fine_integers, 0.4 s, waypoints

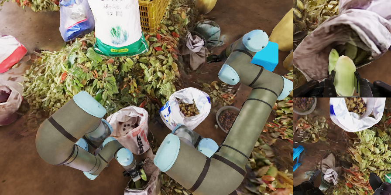R 428 -405 778, 48 -2 -88, -2 100 -3, 88. L -99 51 318, -20 -13 -97, -49 87 -2, 34. Camera -147 -22 1421, 48 0 -88, 0 -100 0
42757,-40500,77814,-347,26433,-323,8758,-9873,5058,31773,7311,-28125,1125,3449

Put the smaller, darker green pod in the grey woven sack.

42742,-40490,77793,-346,26431,-323,8760,-13484,5017,23544,7311,-28177,1086,3396
